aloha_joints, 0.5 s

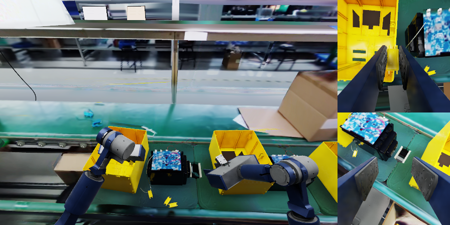R joints -91 87 82 -134 14 98 -13, 458 -177 254, 51 29 -81, 49 -87 0, 49. L joints -101 -112 128 -102 22 104 -25, 528 166 219, 36 -5 -93, -10 -99 1, 16. Torso joints 646. Base. Camera 115 0 854, 76 0 -65, 0 -100 0
[-1.759, -1.954, 2.227, -1.775, 0.384, 1.817, -0.443, 0.19, -1.596, 1.518, 1.426, -2.337, 0.253, 1.706, -0.233, 0.57, 0.646, 0.000, 0.000, 0.000]

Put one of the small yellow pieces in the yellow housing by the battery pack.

[-1.988, -1.896, 2.028, -1.736, 0.233, 1.921, -0.327, 0.14, -1.596, 1.518, 1.426, -2.337, 0.253, 1.706, -0.233, 0.56, 0.646, 0.000, 0.000, 0.000]
